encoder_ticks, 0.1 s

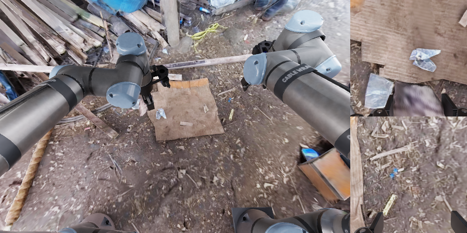R joints -81 -101 -103 -66 90 3, 551 -350 153, 0 0 -100, 11 -99 0, 88. L joints -97 -100 -108 -61 90 62, 503 115 129, 0 0 -100, -93 -37 0, 64. Camera 148 7 748, 42 -1 -91, -2 -100 0
1130,904,872,1294,3072,2081,88,949,906,816,1352,3074,2748,64

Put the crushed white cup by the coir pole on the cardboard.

1130,904,872,1294,3072,2081,87,868,756,1002,1316,3074,2742,24
